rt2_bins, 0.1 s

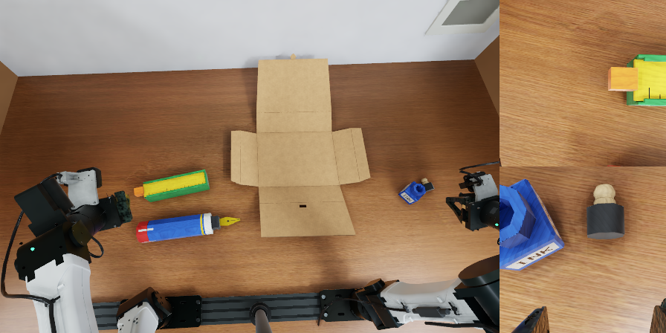R 233 -505 99, 57 15 -81, 20 -98 -4, 36. L 243 345 156, 54 8 -84, 19 -98 3, 82. Camera 68 20 797, 37 -1 -93, -4 -100 -1

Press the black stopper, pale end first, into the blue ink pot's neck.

0 129 128 129 127 127 128 165 128 128 128 127 128 128 47
